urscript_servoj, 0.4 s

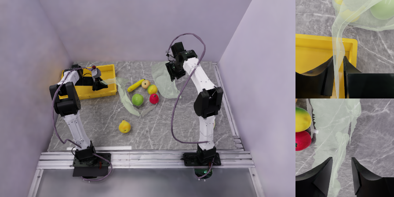R joints 16 122 123 -67 0 -6, 453 -171 172, 39 11 -91, 38 -92 5, 35. L joints 14 125 96 -57 69 86, 448 270 102, 25 -90 -36, -96 -27 0, 14. Camera -177 8 952, 52 -1 -85, -1 -100 1
servoj([0.2843, 2.1351, 2.1517, -1.1662, -0.0033, -0.1054]) # right
rq_move(153) # right
servoj([0.2432, 2.1857, 1.6793, -0.9925, 1.1985, 1.5002]) # left
rq_move(213) # left

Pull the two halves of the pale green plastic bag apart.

servoj([0.2464, 2.1346, 2.1919, -1.2029, -0.0093, -0.1406]) # right
rq_move(101) # right
servoj([0.2424, 2.2034, 1.6628, -0.9905, 1.2485, 1.5049]) # left
rq_move(135) # left
